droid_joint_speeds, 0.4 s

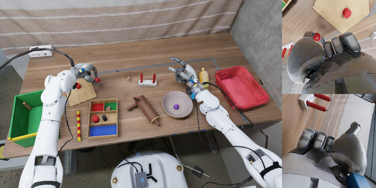R joints -49 -31 -21 -78 35 15 2, 651 -177 164, 42 91 6, -86 37 35, 95, tips -63 -111 233, -62 -224 231, -20 -142 134, 1 -143 131, 21 -149 124. L joints 28 32 17 -79 46 -6 -41, 673 225 103, -1 -13 -99, 100 9 -2, 28, tips -65 147 219, -65 185 219, -32 149 122, -11 150 120, 9 156 113. Camera 68 86 850, 53 -10 -84, -18 -98 0

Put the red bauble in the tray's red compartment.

[0.00, 0.00, 0.00, 0.00, 0.00, 0.00, 0.00, 0.00, 0.000, 0.000, 0.000, 0.000, 0.000, 0.000, 0.000, 0.000, 0.000, 0.000, 0.000, 0.000, 0.000, 0.000, 0.000, 0.07, 0.22, 0.01, -0.24, -0.10, -0.30, -0.26, 1.00, 0.000, 0.000, 0.000, 0.000, 0.000, 0.000, 0.000, 0.000, 0.000, 0.000, 0.000, 0.000, 0.000, 0.000, 0.000]
